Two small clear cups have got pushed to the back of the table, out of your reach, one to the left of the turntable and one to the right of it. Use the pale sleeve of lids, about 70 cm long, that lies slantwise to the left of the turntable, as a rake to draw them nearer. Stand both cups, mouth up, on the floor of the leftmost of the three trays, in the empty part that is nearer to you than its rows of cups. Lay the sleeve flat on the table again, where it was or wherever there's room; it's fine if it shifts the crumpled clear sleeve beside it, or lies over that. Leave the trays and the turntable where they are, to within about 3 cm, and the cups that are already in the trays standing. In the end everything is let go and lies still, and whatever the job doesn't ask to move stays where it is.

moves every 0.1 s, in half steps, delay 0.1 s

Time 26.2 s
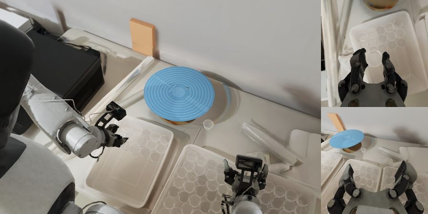C554 R564724359518526595598500482121e493715249 L459748392543575551577499436043e380657398

L496574428e550546473
L499596454e548554469
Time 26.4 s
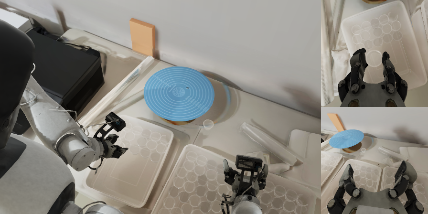C554 R564724359518526595598500482121e493715249 L459755383544576549576498435043e385661396

L495590482
L497576488
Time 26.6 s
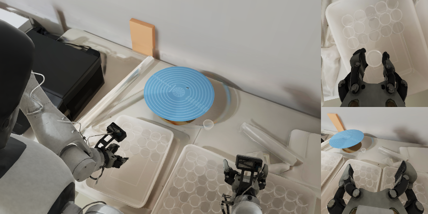C554 R564724359518526595598500482121e493715249 L459764381543576549576499434043e388665393

L498554496
L498540498e535502480
